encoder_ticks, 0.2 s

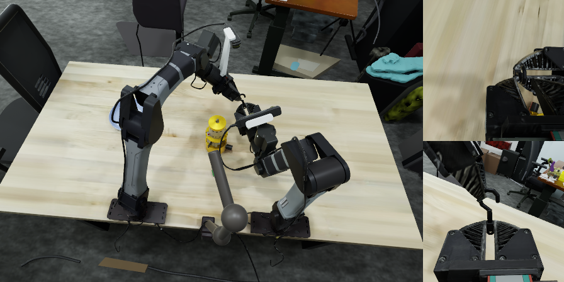R joints 23 94 19 72 6 -16, 393 -97 157, 95 30 -4, 30 -91 28, 11. L joints -24 120 115 -58 43 35, 406 -70 206, 4 -75 -66, -94 -25 23, 25. Camera -170 -8 846, 50 3 -87, 9 -100 2
2313,3116,2263,2873,2115,1863,11,1776,3411,3361,1384,2533,2448,25

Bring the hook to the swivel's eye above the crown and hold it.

2313,3116,2263,2873,2115,1863,7,1776,3411,3359,1386,2533,2449,19
